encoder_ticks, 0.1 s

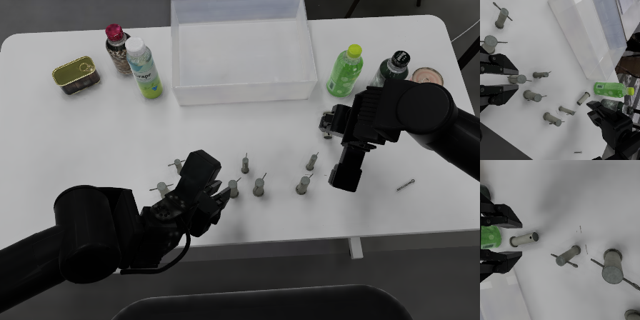R joints -62 -43 82 -78 53 -24 48, 533 -199 75, 37 7 -93, 24 96 16, 36. L joints -25 49 -58 -126 68 42 36, 371 51 119, 55 -43 -71, -61 -80 1, 16. Camera 143 11 846, 38 0 -93, 1 -100 0
1347,1558,2986,1158,2652,1779,2593,36,1768,2602,1393,615,2824,2525,2455,16

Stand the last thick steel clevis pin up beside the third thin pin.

1284,1628,3030,1254,2696,1679,2595,36,1772,2619,1403,609,2837,2521,2456,17
